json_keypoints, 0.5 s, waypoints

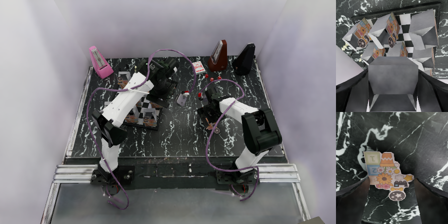R 284 -207 22, 21 9 -97, 41 -91 0, 72. L 327 67 248, 22 -11 -97, -87 42 -24, 62. Camera -157 -3 956, 48 3 -88, 0 -100 -3
{"right": {"points": [258.8, -217.8, 138.3, 265.4, -164.6, 21.5, 303.2, -248.6, 21.7]}, "left": {"points": [300.7, 80.6, 364.2, 290.7, 84.8, 237.8, 362.5, 49.9, 257.7]}}

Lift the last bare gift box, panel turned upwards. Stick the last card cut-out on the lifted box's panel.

{"right": {"points": [255.2, -200.4, 193.7, 263.9, -148.6, 77.1, 299.2, -229.8, 77.2]}, "left": {"points": [210.8, -12.9, 311.2, 222.0, 28.9, 192.7, 282.5, -18.6, 207.5]}}
